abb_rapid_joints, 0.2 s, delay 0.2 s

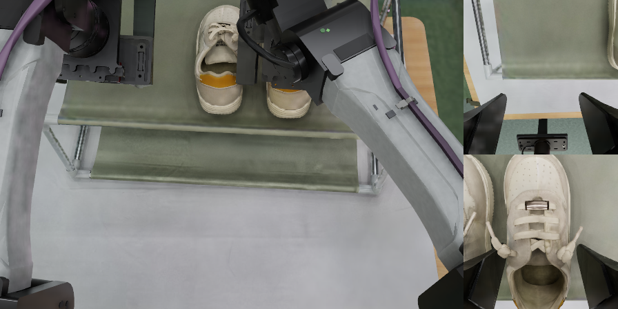R joints 30 112 113 -56 21 28, 431 -30 218, 63 -4 -77, -7 -100 -1, 83. L joints -6 105 125 -82 -4 -2, 378 197 290, 47 1 -88, -5 -100 -4, 86. Camera 2 28 864, 43 2 -90, 1 -100 -2
T_ROB_R: MoveAbsJ [30.1,112.2,112.6,-56.1,20.6,28.2], vmax, fine, tool0;
T_ROB_R: g_MoveTo 82.7;
T_ROB_L: MoveAbsJ [-6.4,105.1,124.7,-82.2,-3.8,-2.3], vmax, fine, tool0;
T_ROB_L: g_MoveTo 86.0;

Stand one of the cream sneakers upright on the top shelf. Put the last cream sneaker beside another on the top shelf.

T_ROB_R: MoveAbsJ [33.6,110.2,122.9,-70.5,22.8,31.0], vmax, fine, tool0;
T_ROB_R: g_MoveTo 82.4;
T_ROB_L: g_MoveTo 86.6;
